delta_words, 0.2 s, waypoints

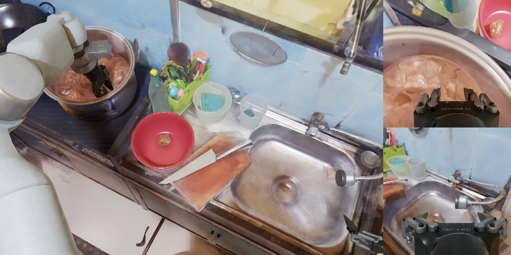R 437 821 162, -13 60 79, 99 0 16, 102. L -265 897 556, 17 98 1, 6 0 -100, 48. Camera 1007, 0 90 44, 100 0 0

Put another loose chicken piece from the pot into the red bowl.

L right 1 down 4 away 1 tipaway 0 open 1
